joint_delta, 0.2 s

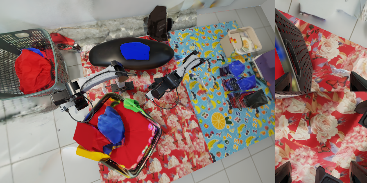R joints 121 76 78 -78 0 0, -130 4 406, -12 21 -97, 86 51 1, 70. L joints 107 88 89 -72 -9 -7, -124 521 416, -24 25 -94, 88 46 -10, 69. Camera -214 241 1160, 15 -16 -98, -17 -98 13

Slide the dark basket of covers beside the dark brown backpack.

R565537551508520520499 L548509491511482481499
